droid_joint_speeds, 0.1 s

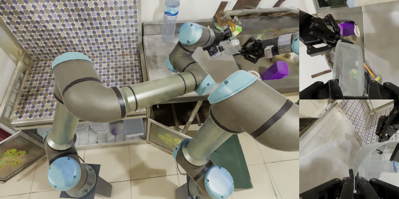R joints 43 -82 85 -73 -42 -12, 573 -432 400, 38 68 -63, 50 42 76, 3. L joints 32 -61 74 -163 -85 -68, 590 -349 448, 54 -68 -49, 5 61 -79, 46. Camera -102 -22 984, 54 1 -84, 5 -100 2

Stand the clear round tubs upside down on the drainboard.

[0.00, 0.00, 0.00, 0.00, 0.00, 0.00, 0.96, 0.00, 0.00, 0.00, 0.00, 0.00, 0.00, 0.94]
